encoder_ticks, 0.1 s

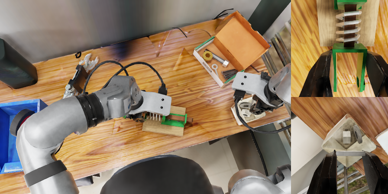R joints -106 -107 116 -20 47 51 47, 179 -315 86, -1 1 -100, 74 -68 -1, 31. L joints -106 30 -101 1 -48 39 -45, 251 -23 50, -10 -21 -97, -91 42 0, 38. Camera 87 15 698, 30 -8 -95, -27 -96 0
840,836,3366,1822,2587,2634,2585,31,842,2386,897,2055,1507,2494,1535,38

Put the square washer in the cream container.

850,843,3374,1834,2602,2616,2563,24,842,2386,897,2055,1507,2494,1535,0
